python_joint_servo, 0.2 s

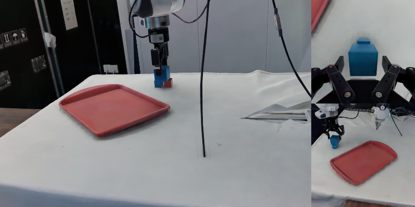R joints 1 36 -31 -109 26 138 -45, 549 -301 63, 0 0 -100, -2 -100 0, 78. Camera 245 758 382, 29 -88 -38, -96 -27 -10
arm.servo_j([0.013, 0.629, -0.540, -1.909, 0.460, 2.410, -0.786])
arm.gripper.move(0.078)

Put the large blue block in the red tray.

arm.servo_j([0.006, 0.638, -0.534, -1.902, 0.466, 2.412, -0.791])
arm.gripper.move(0.038)
